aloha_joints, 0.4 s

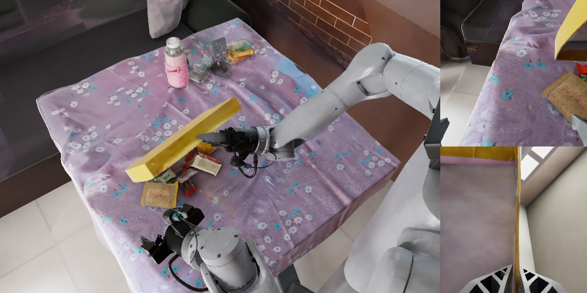R joints -32 -47 -16 -85 -37 34 -54, 499 -30 236, 67 65 37, -59 15 80, 3. L joints 96 -55 -82 -127 -51 53 29, 460 205 183, 81 -9 -57, -14 -99 -3, 83. Camera 170 431 959, 30 -51 -80, -85 -52 2
[1.679, -0.956, -1.438, -2.213, -0.895, 0.919, 0.509, 1.00, -0.565, -0.817, -0.285, -1.483, -0.638, 0.594, -0.946, 0.03]

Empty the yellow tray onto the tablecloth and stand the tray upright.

[1.679, -0.956, -1.438, -2.213, -0.895, 0.919, 0.509, 1.00, -0.467, -0.483, -0.241, -1.974, -0.424, 0.638, -0.637, 0.00]
